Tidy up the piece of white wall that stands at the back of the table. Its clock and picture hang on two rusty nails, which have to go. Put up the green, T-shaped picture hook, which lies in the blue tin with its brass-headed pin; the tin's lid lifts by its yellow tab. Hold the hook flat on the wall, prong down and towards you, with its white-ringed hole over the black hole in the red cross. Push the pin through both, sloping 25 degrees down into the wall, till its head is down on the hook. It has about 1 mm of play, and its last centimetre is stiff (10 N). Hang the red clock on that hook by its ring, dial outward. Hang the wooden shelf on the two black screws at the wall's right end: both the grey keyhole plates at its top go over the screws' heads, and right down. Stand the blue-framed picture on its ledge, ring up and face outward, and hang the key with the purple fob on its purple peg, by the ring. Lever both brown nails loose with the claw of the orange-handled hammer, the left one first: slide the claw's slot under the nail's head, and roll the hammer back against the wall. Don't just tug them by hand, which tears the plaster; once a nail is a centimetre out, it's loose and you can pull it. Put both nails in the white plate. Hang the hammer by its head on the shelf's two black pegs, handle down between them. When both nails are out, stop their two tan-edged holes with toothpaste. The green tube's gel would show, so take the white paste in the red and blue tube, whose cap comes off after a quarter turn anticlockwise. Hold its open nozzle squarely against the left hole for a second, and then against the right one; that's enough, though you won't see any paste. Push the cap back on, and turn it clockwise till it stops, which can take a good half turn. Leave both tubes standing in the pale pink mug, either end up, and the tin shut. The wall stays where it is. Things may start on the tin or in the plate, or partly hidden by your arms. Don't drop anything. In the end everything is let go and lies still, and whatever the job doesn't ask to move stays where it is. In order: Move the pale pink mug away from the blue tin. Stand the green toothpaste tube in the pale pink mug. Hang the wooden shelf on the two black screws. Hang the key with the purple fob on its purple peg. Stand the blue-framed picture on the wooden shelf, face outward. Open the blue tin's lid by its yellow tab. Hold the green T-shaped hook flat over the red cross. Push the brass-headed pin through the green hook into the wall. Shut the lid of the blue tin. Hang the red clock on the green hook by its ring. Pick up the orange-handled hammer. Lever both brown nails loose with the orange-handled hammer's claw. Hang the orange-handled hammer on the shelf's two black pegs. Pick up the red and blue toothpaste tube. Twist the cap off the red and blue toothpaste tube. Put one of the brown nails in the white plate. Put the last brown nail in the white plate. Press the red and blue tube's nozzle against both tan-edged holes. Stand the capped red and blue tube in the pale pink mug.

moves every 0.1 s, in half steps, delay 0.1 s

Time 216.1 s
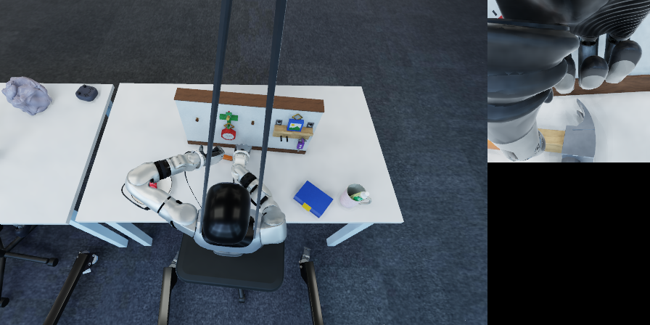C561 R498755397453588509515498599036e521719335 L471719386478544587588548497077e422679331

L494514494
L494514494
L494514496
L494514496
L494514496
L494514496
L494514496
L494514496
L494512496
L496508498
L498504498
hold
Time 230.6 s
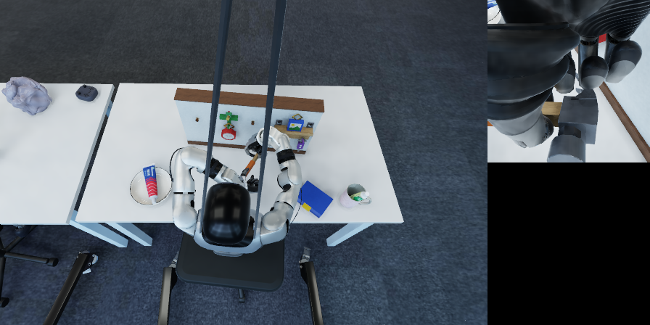C561 R518725380509584446420538546012e544695341 L511722359507521598545586478038e461673348

R498486504501500508490
R498488504501502508490
R496486502503502508490
R494486502503502508490
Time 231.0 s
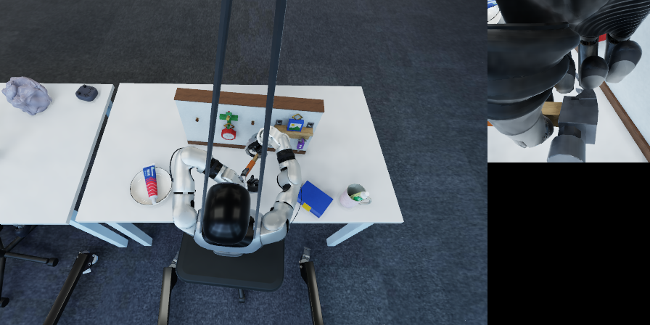C561 R518725380509584446420538546012e544695341 L511722359507521598545586478038e461673348

R496486502503500508490
R496488502503502508490
R496488502503502508490
R496486502503502508490
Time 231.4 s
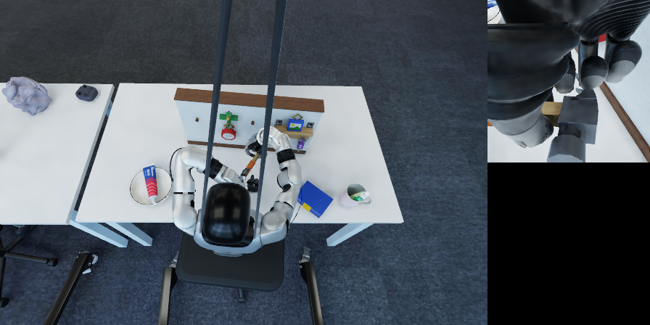C561 R518725380509584446420538546012e544696341 L511722359507521598545586478038e461673348

R498486504502502506490
R498486504502502506490
R498486504503502508490
R498486504503502508490
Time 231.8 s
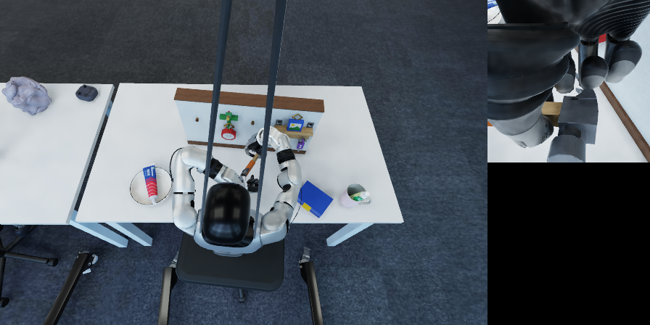C561 R518725380509584446420538546012e544696341 L511722359507521598545586478038e461673348

R496486504503500508490
R496486504503502508490
R496486504503502508490
R496486504503502508490
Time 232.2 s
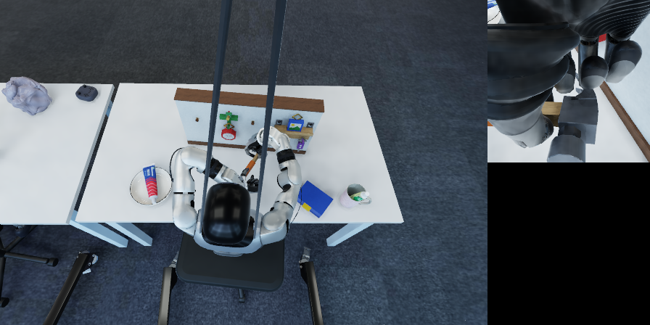C561 R518725380509584446420538546013e544696341 L511722359507521598545586478038e461673348

R496486502502500506490
R496486502502500506490
R496486504502500506490
R496486504503500508490
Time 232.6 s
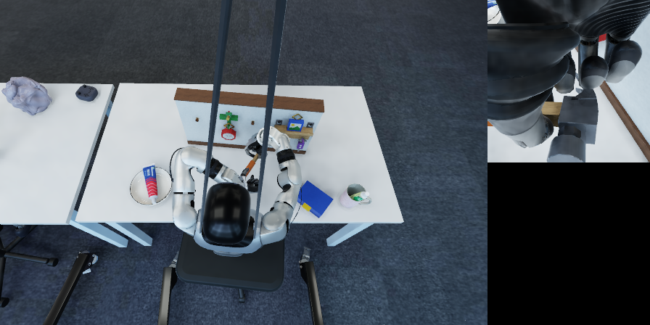C561 R518725380509583446420539546013e544696341 L511722359507521598545586478038e461673348

R496486504503502508490
R496486504503502508490
R496486504503502508490
R496486502505502508490
R496486502503502508490
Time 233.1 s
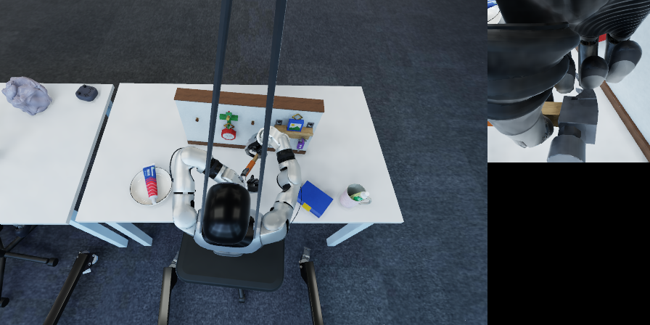C561 R518725380509583446420539546013e544696341 L511722359507521598545586478038e461673348

R496486502503500508490
R496486504503502508490
R496486504503502508490
R494484504503500508490
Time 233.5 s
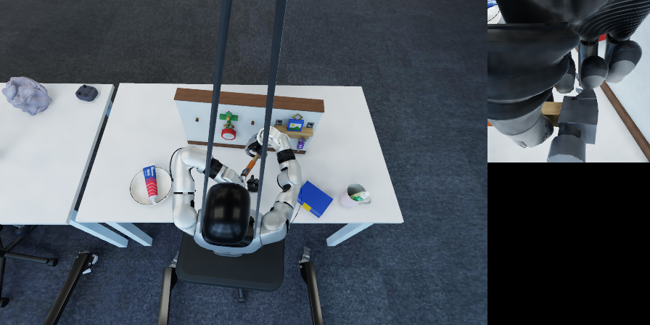C561 R518725380509583446420539546013e544696341 L511722359507521598545586478037e461673348

R494486504503500508490
R496486504503500508490
R496486502503502508490
R496486502505502508490
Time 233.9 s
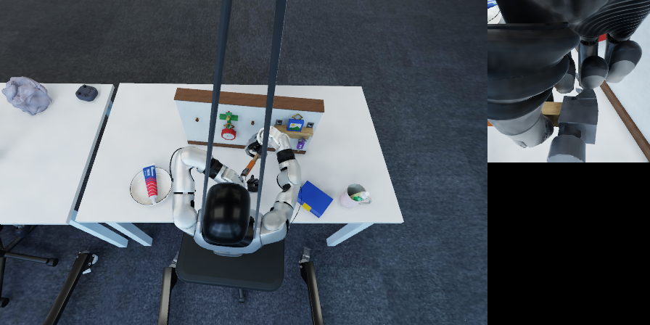C561 R518725380509583445420539546013e544696341 L511722359507521598545586478037e461673348

R494484502505502508490
R496486504502502506490
R498488504502502506490
R498488504502502506490
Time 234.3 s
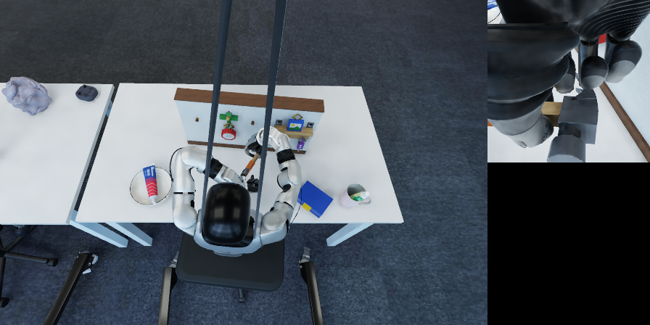C561 R517725380509584446420538546013e544696341 L511722359507521598545586478037e461673348

R498486504502500506490
R498488504502500506490
R498488502502502506490 L495506508496500498500
R498488502503502508490 L491512517494500498500
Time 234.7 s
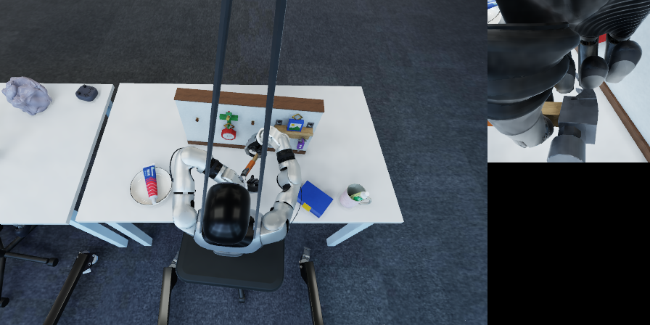C561 R518725380509584446420538546013e544696341 L511722360507521597545586478037e460673348

R496486502503500508490 L490516521494500496500
R498488504503502508490 L493514517494500496500
R498488504503502508490 L495512514
R496486504503502508490 L495510514
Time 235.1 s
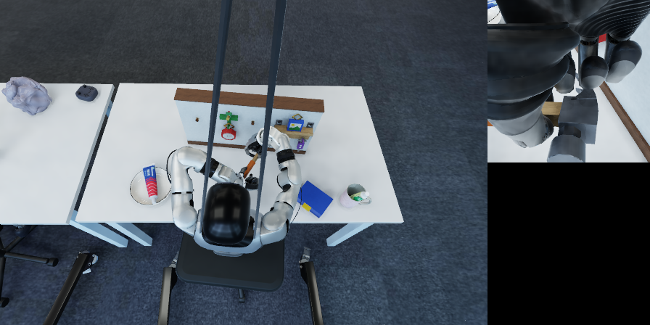C561 R518725380509584446420538546013e544696341 L509724362508525597547584474037e457675349

R498486502502502506490 L493510515
R498488502502502506490 L493508515
R496486502502500506490 L495506512498500498500
R498488504503502508490 L496504506
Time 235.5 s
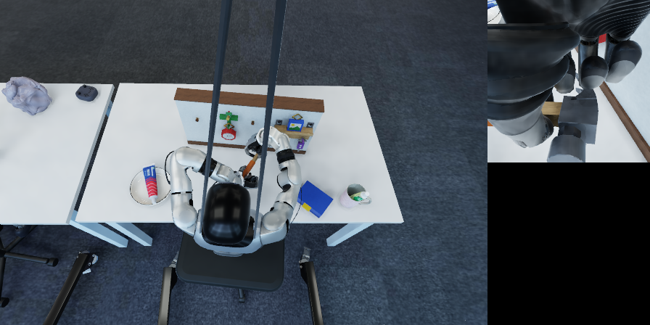C561 R518725380509584446420538546013e544696341 L508726365508526596547584474037e456676349

R498488504503502508490 L498502504
R498488504503502508490
R498488504503502508490
R498488504503502508490
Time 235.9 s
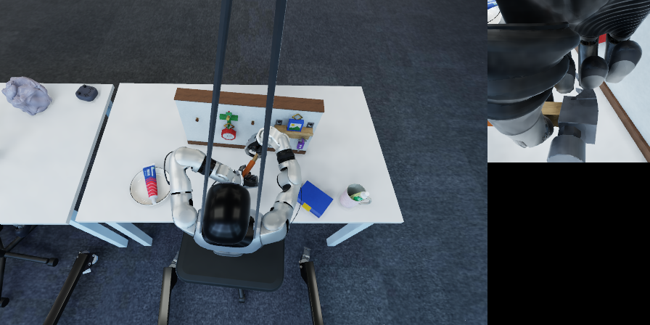C561 R518725380509584446420538546013e544696341 L508726365508526596548584474037e455676349

R498488504503502508490
R498488502502502506490
R498488502502502506490
R498488502502502506490
R498488504503502508490
R498488504501502508490
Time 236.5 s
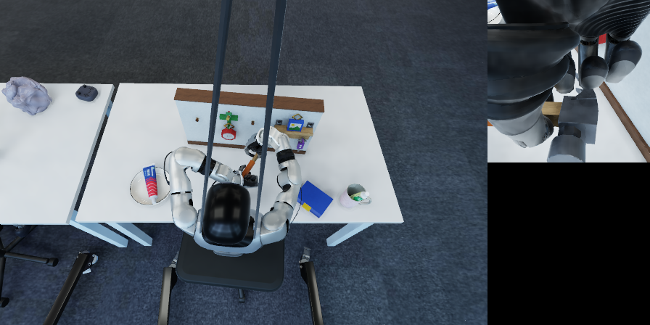C561 R517725380509584446420538546013e544696341 L508726365508526596548584473037e455676349

R498488504503502508490
R498488502502502506490
R496486502502500506490
R498488502502502506490
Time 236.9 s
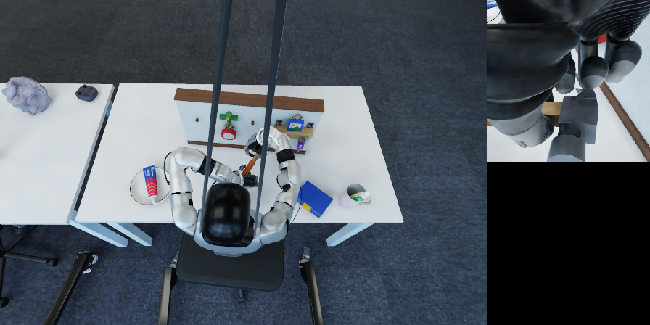C561 R517725380509584446420538545013e544696341 L508726365508526596548584473037e455676349

R500488504503502508490
R498486504503502508490
R498486504503502508490
R498488504503502508490
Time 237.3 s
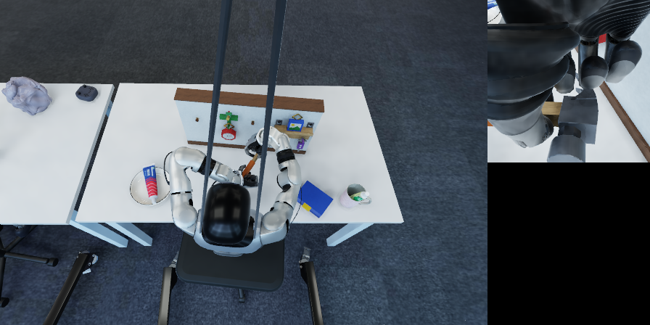C561 R518725380509584446420538546013e544696341 L508726365508526596548584473037e455676349

R498488504503502508490
R498488504503502508490
R498488504502502506490
R498486502502502506490
R498486502502502506490
R496486502503500508490
R496488504503502508490
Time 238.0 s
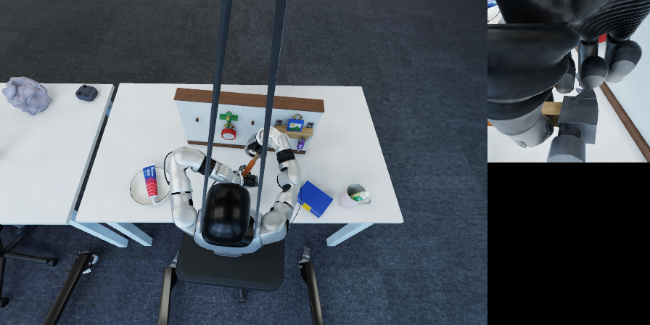C561 R518725380510584446420539546013e544696341 L508726365508526596548584473037e455676349

R498488504503502508490
R496488504503502508490 L500500500500500500463
R498488502503502508490 L500500500500500500463
R498488502502502506490 L500500500500500500484
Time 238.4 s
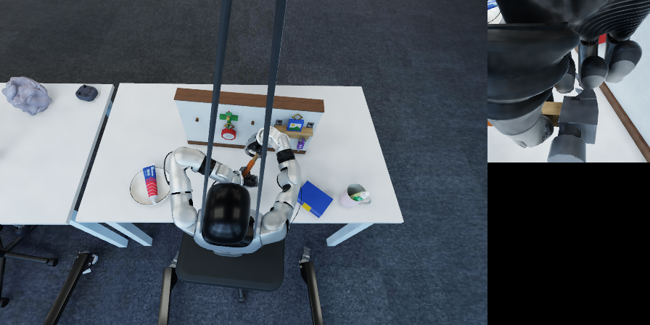C561 R517725380509584446420538546013e544696341 L508726365508526596548584473018e455676349

R498488502502502506490 L500500500500500500484
R498488502502502506490 L500500500500500500484
R498488504503500508490
R498488504503500508490
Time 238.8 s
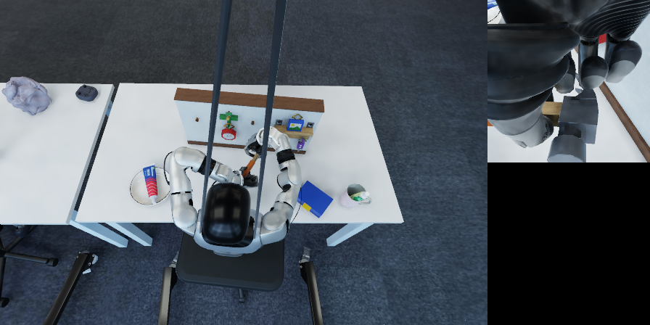C561 R518725380509584446420538546013e544696341 L508726365508526596548584473019e455676349

R498488504501502508490
R498488504502502506490
R498486504502502506490
R498486502502502506490
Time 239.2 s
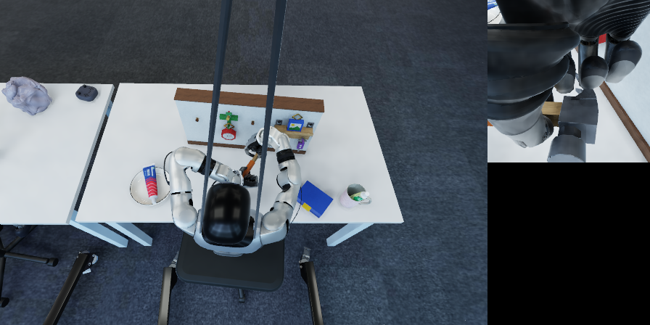C561 R517725380509584446420538545013e544696341 L508726365508527596548584473019e455676349

R498488502502502506490
R498486502502502506490
R498488502503502508490
R498488502503502508490
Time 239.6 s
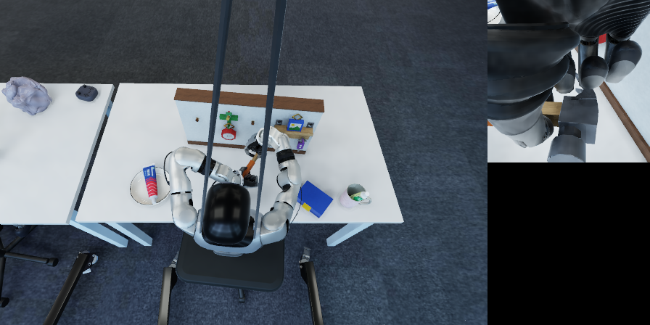C561 R517725380509584446420538546013e544696341 L508726365508526596548584473019e455676349

R498488504503502508490
R498488504502502506490
R498488504502502506490
R498488504502502506490
R498488504502502506490
R498488504502502506490
R498486504502502506490
R498486504502502506490
R498488504503502508490
R498488504503502508490
R498486504502502506490
R498488504502502506490
R498488504502502506490
R498488504503502508490
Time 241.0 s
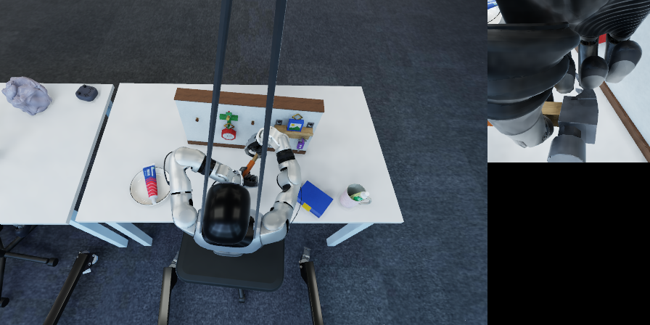C561 R517725380509584446420538546013e544696341 L508726365508526596548584473019e455676349

R498488504503502508490
R498486504503502508529
R498488504502502506529
R498488502502502506521
R498488502502502506505
R498488502502500506500
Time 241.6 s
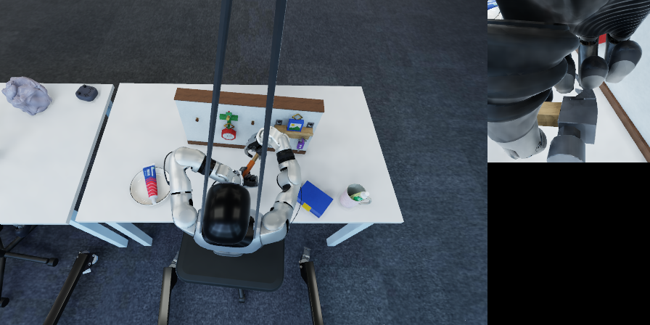C561 R517725380509584446420538546034e544696341 L508726365508526596548584473019e455676349

R500488502500502506500
R500490502500502506500
R498488502503502508500
R498488504503502508500
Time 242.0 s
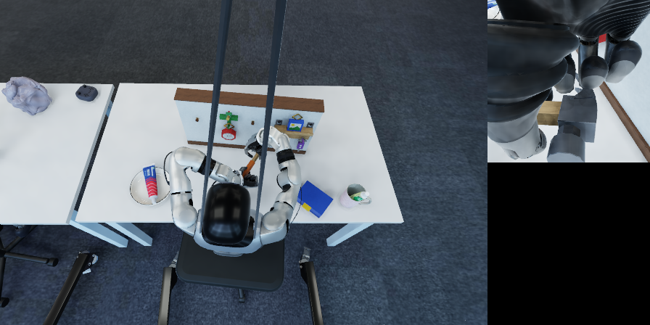C561 R518725380509584446420538546035e544695341 L508726365508526596548584473019e455676349

R486464503501502508500
R476442502501504510500
R478432496497512518500
R489440491494518525500
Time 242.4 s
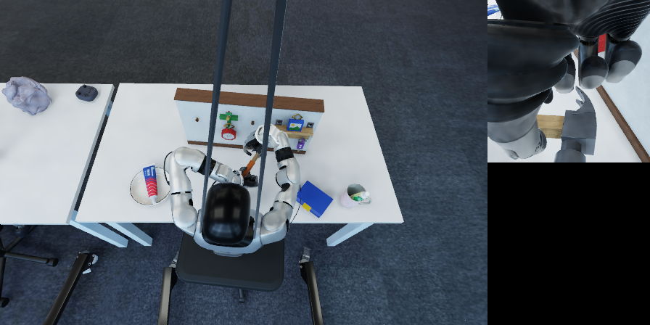C561 R516720380508584446420538547035e543694342 L508726365508526596548584473019e455676349

R499450486490524531500
R507460485489530535500
R511464485487534537500e548500476
R511462487489534537500e546496474
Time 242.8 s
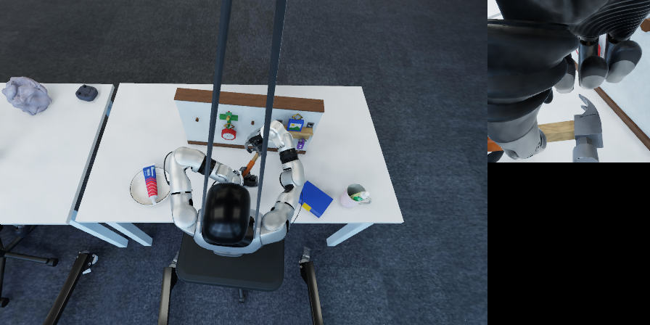C561 R517714378484579441424529559035e548694339 L508726365508526596548584473019e455676349

R511466489487532535500
R507470491487532537500
R514468495487534537500
R518466497487536535500
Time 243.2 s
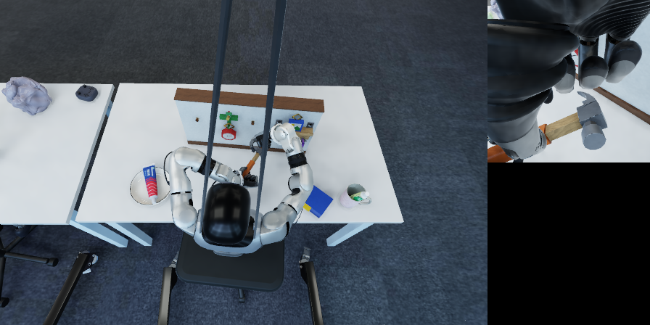C561 R520711376459569440434523571035e554695335 L508726365508526596548584473019e455676349

R520466496487534535500
R522468498487536535500
R524468500486536533500
R526470500486536533500e528494472
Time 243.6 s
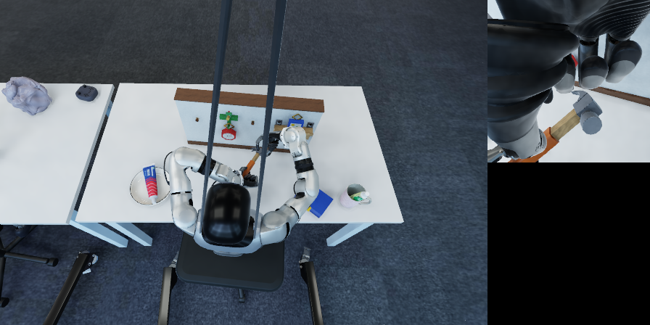C561 R524708376437555445447521582035e559696331 L508726365508526596548584473019e455676349

R528472502486536531500e528494472
R528478500484536531500
R526482500482534531500
R530480502484536531500
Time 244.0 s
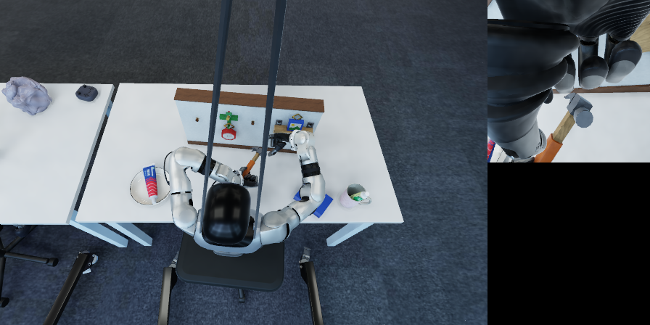C561 R529707376419538455462524589035e563696327 L508726365508526596548584473019e455676349

R532480504484536529500
R532482504484536527500
R532486504484536527500
R534488503482538527500
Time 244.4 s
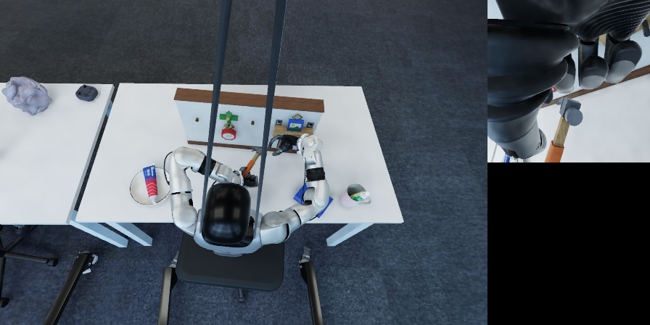C561 R534707376407522470477531592035e565698323 L508726365508526596548584473019e455676349

R534492503482538525500
R534494503482538525500
R534498503480536524500
R532500504480536524500
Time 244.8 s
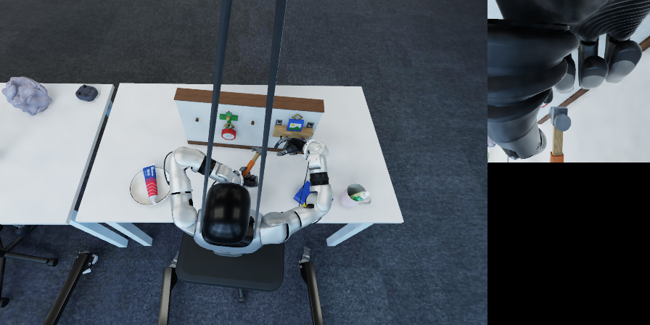C561 R539709376401507489493542591035e567699320 L508726365508526596548584473019e455676349

R532504502478536524500
R534508501478538522500
R530510500478536522500
R528512498477536520500
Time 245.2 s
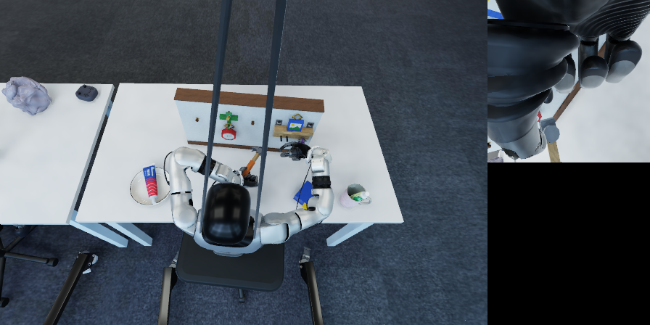C561 R543713376400496509505555583035e568700317 L508726365508526596548584473019e455676349

R524516496477534520500
R520512496479530516500
R516508499483524513500
R512504499487518511500
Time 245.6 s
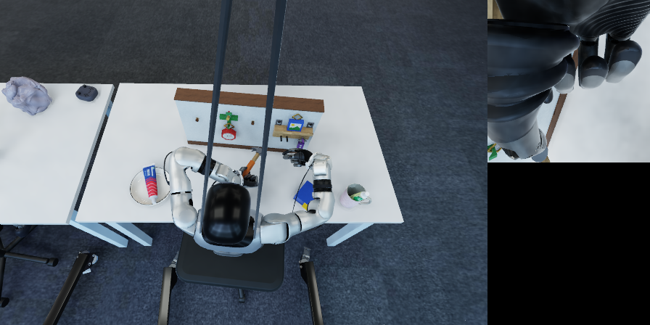C561 R546718376404491527515567572035e569702316 L508726365508526596548584473019e455676349

R510506499491514511500
R510506499493514509500
R508506499493514509500
R508504501491516509500
